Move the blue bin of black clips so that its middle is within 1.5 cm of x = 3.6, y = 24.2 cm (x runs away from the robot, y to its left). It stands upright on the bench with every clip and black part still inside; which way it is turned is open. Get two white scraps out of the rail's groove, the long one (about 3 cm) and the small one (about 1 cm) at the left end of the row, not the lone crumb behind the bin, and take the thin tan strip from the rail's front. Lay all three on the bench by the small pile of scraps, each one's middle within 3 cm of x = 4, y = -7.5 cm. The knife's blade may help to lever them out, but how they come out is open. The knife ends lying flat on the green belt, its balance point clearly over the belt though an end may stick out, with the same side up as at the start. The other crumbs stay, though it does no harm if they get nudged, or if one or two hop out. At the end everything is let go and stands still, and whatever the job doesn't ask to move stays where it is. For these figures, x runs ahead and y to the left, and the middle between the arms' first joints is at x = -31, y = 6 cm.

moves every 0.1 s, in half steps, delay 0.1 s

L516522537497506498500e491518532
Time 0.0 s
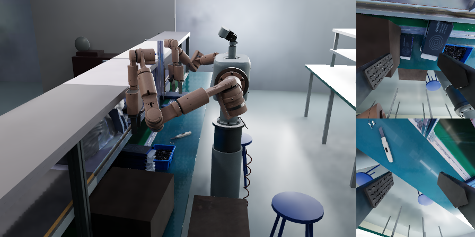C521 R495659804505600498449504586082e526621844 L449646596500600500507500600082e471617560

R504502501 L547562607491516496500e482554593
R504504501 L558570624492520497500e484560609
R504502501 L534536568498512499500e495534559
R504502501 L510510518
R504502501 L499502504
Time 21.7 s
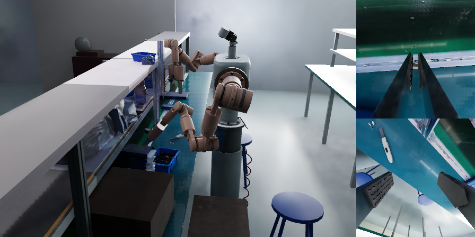C521 R495659803505600498449504586082e526621844 L446712695441579516529503596008e517678623

L537512572497562493500e466496468
L549508575499568494500e460492466
L560502573501570496500e458490463
L570496565504570498500e458488463
L574490555507568500500e460488462
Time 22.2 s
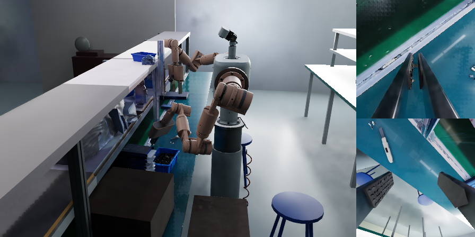C521 R495659803505600498449504586082e526621844 L459713713462581544577502563008e509676616

L571486542507560500500e464486464
L561482531509548501500e468486472
L546484521508534503500e477490477
L528490509504520501500e486492488
L511496502500506500500e495496497
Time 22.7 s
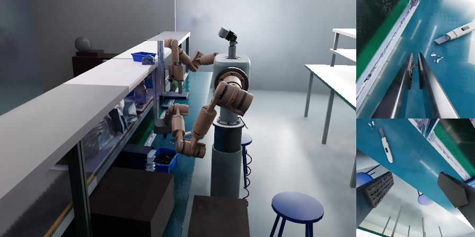C521 R495659803505600498449504586082e526621844 L476710722487577562598500520008e501673608

hold
hold
hold
hold
L513516520e524512518
L549548561e579536559
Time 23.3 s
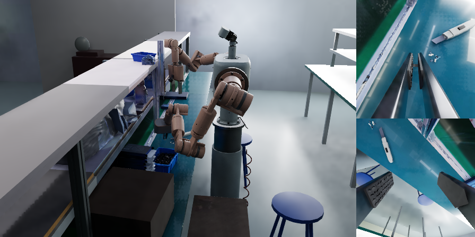C521 R495659803505600498449504586082e526621844 L475710723486577562598501521008e503673609

L583566588e623544586
L578548575e608530573
L542518535e553512532
L513504509
hold
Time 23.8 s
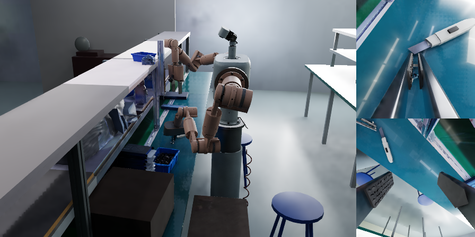C521 R495659803505600498449504586082e526621844 L489719738487577563598500520008e521679623

hold
hold
L499500497500500500540
L498498499500500500540
L500486500500502500540
L500474500500502500536
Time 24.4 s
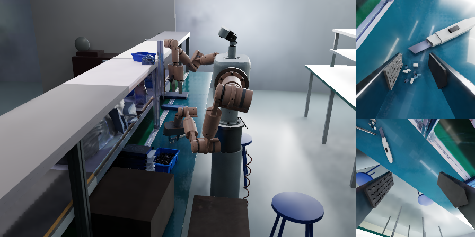C521 R495659803505600498449504586082e526621844 L489719737487577562598500520056e521679623

L494456491502500501518e503498509
L490442479e499496504
L494462487
L497490498
hold
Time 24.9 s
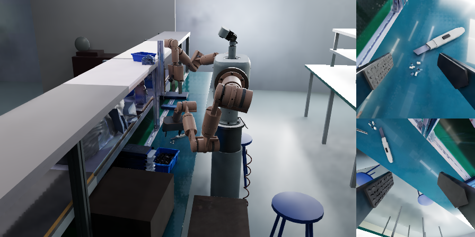C521 R495659803505600498449504586082e526621844 L487710734487577562598500520082e519678624

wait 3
L499500494498500499500e493498500
L489500476491504499500e474490495
L480498451483508501500e452480490
L467492426476510501500e432468484
L458484403470512502500e416456478
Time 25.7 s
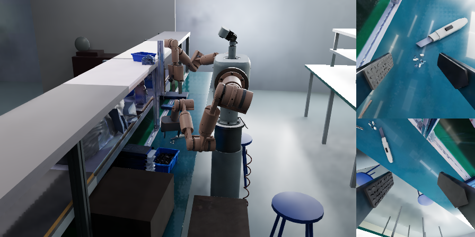C521 R495659803505600498449504586082e526621844 L484710725491584553599501515082e510673622

L451470384463514505500e406442476
L446456367458516506500e400428473
L442438352457518508500e401416469
L440422343456518509500e408408466
L443410343457516510500e417402467
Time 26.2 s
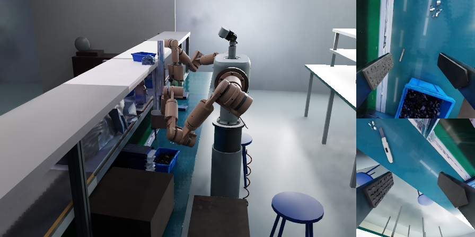C521 R495659803505600498449504586082e526621844 L473700692493597523600507499082e489658616

L446402350459514511500e428404467
L452402361462512511500e442408472
L461412384467510510500e457420474
L472430415477508509500e470438480
L482456450487504506500e484464487
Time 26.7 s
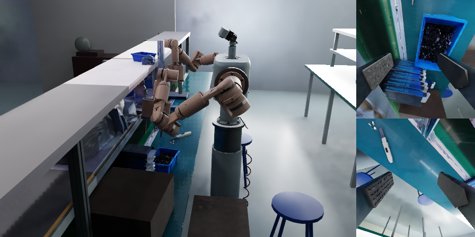C521 R495659803505600498449504586082e526621844 L462677657486599490598512484082e474636609

L493482481e493486496
L499496497
hold
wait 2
R499500502e503498502
R498500503501496503500e507492507
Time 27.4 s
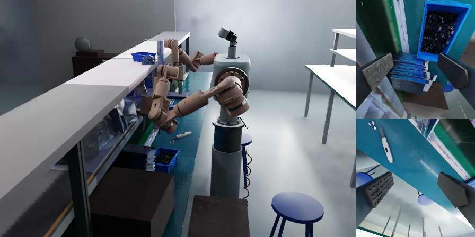C521 R495659803505600498449504586082e527621844 L460673653484598487597513482082e472632607

R498502503501492503500e515484514
R497502508499490504500e522474521
R498504511501490506500e531466530
R498506513501488506500e539460532
R502506516498486506500e546456535
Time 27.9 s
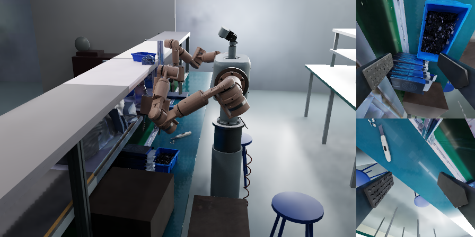C521 R494660805501600498440502580082e534614850 L460673653484598487597513482082e472632607

R506508516496488507500e557454540
R511512517496488507500e567452539
R515516517493490507500e576454538
R519518515490492508500e584456536
R522518514487494508500e593460533
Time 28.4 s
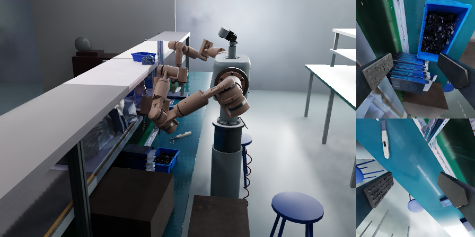C521 R497664808496600493431502572082e548604859 L460673653484598487597513482082e472632607

R524520511483496511500e598468529
R526520505480500513500e604476523
R525520502477504513500e606482517
R521518497476506515500e605490511
R514516493475510517500e600498504
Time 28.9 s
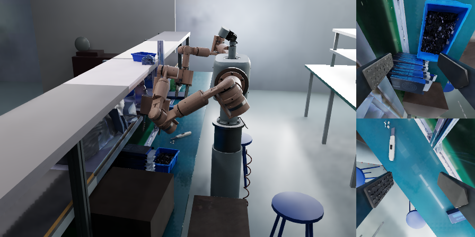C521 R503670808484595473428507569082e576597865 L460673653484598487597513482082e472632607

R511512490476512518500e597506499
R507510490475512520500e591514495
R502508487475514520500e586520492
R499508487478516519500e577522488
R499506490480516516500e568524487
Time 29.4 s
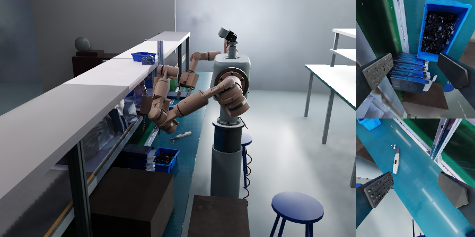C521 R504672805465583457433510574082e598600864 L460673653484598487597513482082e472632607

R496502492481514514500e558528488
R487496494485512516500e546526487
R489498495488512514500e539522487
R496500495492508509500e528516490
R499500497495504504500e515510495
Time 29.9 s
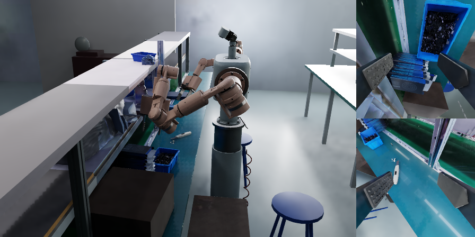C521 R503673803450572451440513579082e611605861 L460673653484598487597513482082e472632607

Re506504499
hold
hold
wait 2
R502504501e506504499
R507512504499502504500e519512493
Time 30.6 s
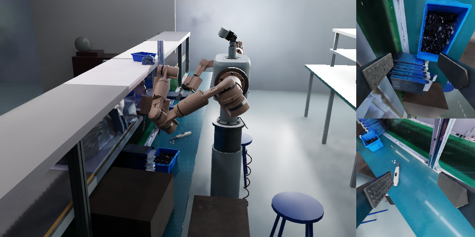C521 R503673802449570450441513579082e614608860 L460673653484598487597513482082e472632607

R512524508499502509500e536524485
R519538508496504509500e548538479
R523546501495506511500e556552470
R524556489495506516500e560564460
R522562474493504517500e557574454
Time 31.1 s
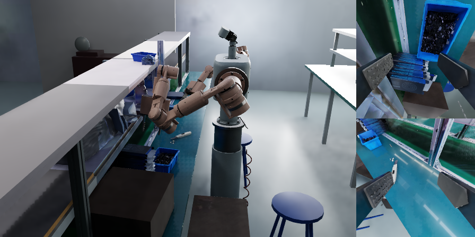C521 R507682803442564450441509580082e623616855 L460673653484598487597513482082e472632607

R522566455492504516500e551582447
R516564436491502518500e543588442
R510562418490500519500e532590440
R505554405491498518500e522588440
R500544397490498515500e511582443
